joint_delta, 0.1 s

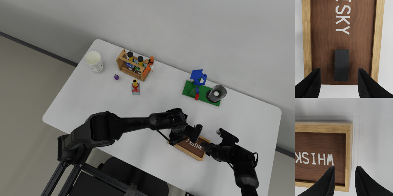R joints 4 86 -45 9 50 3, 249 -262 100, 6 14 -99, -8 -99 -14, 23. L joints -55 128 -106 -7 62 43, 265 -112 94, 0 -23 -97, -100 7 -1, 40. Camera 109 -19 869, 31 14 -94, 42 -91 0

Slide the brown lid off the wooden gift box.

R500500500500500500501 L498500490491512506499
